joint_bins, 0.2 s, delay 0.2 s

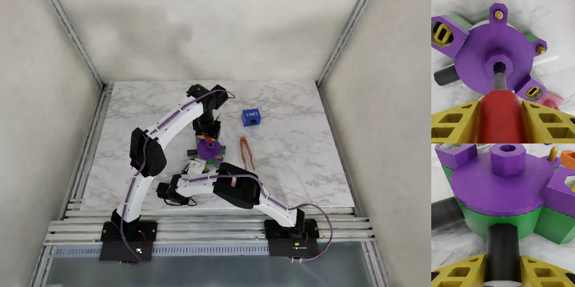R joints 76 138 94 -61 64 106, 248 41 26, 84 -34 -43, -37 -93 1, 26. L joints -39 130 130 -87 4 -24, 331 6 136, -2 -9 -100, -29 -95 9, 30. Camera -171 -4 943, 51 -2 -86, -1 -100 1

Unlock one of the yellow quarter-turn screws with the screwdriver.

128 128 128 128 128 128 0 127 136 131 126 127 130 0
